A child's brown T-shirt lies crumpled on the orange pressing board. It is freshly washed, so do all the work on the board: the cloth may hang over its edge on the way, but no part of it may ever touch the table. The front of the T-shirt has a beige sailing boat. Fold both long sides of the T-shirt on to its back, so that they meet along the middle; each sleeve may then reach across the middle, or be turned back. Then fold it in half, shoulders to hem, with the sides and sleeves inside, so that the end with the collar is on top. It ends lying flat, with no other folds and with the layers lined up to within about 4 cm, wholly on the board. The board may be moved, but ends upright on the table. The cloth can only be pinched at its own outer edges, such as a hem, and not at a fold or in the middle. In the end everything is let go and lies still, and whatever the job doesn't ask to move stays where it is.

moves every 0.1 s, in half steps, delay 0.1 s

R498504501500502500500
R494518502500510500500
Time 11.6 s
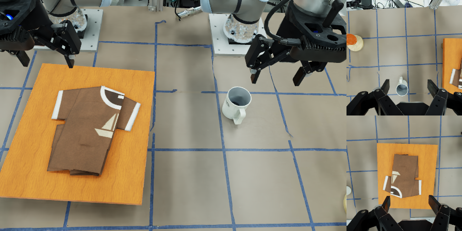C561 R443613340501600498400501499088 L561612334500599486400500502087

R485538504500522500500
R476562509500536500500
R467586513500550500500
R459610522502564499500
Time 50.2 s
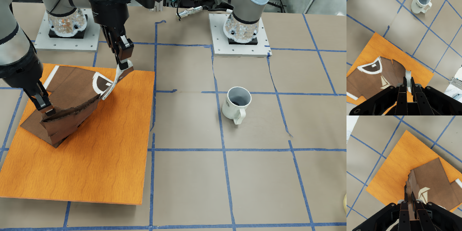C561 R436636328506599491444511582011 L477626355510597477551475417011

R474384462492550496490 L513362388488550484490
R482388458493550498490 L516364382487550487490
R485388456493550498490 L519366380487548487490
R490394452493548498490 L521370376487548487490
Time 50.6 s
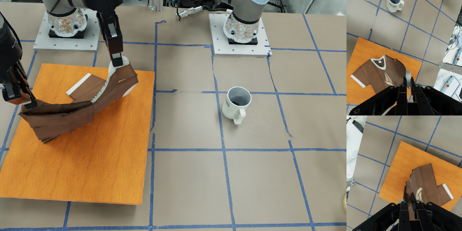C561 R433622323505599487462515591011 L478609342510595470531468410011

R494398451493548498490 L521374373487546490490
R500402449494546499490 L522378370487546490490
R504404448494546499490 L522380367485546491490
R506404447494546499490 L521382366487546493490
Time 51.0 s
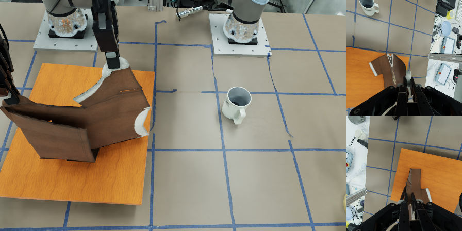C561 R432609317503598483481517597011 L480593327508593463511462408011

R508406445494548499490 L520384364487548493490
R508430458496536498490 L515412396491536495490
R506454472497526500490 L511442430493524495490
R503474485499514498490 L506470459496514498490
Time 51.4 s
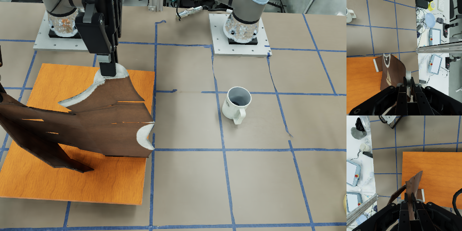C561 R433598311500598480499520598011 L482579312503590457493457410011

R501488492500508500490 L502488480499508498490
R499496496 L501496489
L501500494
L500502497
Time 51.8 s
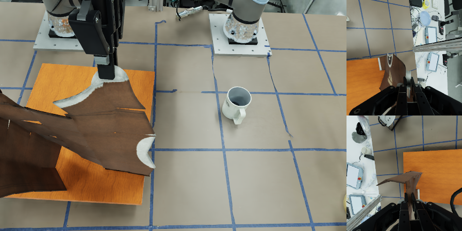C561 R433595310499598480504520598011 L483576309501590456489456411011

hold
hold
hold
hold
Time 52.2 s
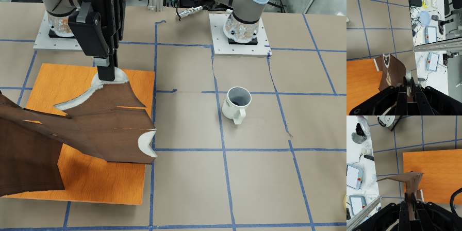C561 R433595310499598480505520598011 L483577308501590456488456411011

hold
hold
hold
hold
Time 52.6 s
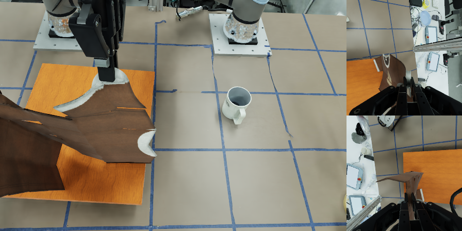C561 R433596310499598480504520598011 L483577308501590456488457411011

hold
hold
hold
hold
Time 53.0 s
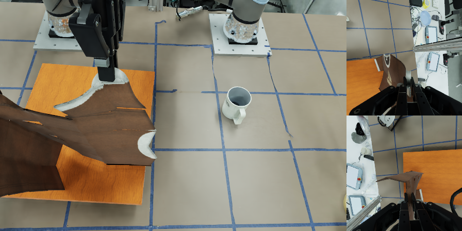C561 R433596310499598480504520598011 L483577308501590456488457411011

hold
hold
hold
hold
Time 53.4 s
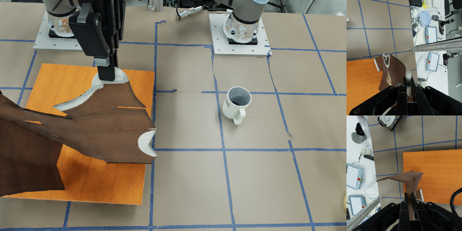C561 R433596310499598480504520598011 L483577308501590456488456411011

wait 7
R497504510 L496506511
R493508521 L493512521
R491514530 L488518530500498500490
R487518536 L486518537
R487518538 L486520540503498500490
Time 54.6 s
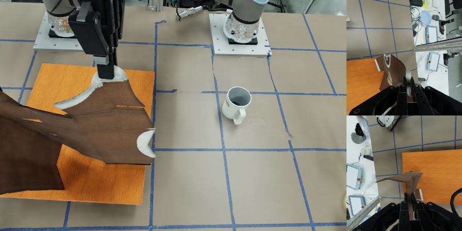C561 R432596312499598480505520598011 L482578310502590456488457411011

R486518540 L485520542
R486518540 L485520542
R485518542500498500490 L485520542503498500490
R485520542 L486520544
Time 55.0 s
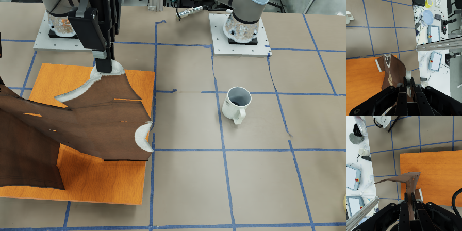C561 R430598316499598480505520598011 L480580315502590457489457410011

R485520542 L486520544
R485520542 L485520545503498500490
R485518542 L485520545
R484518541 L485520545
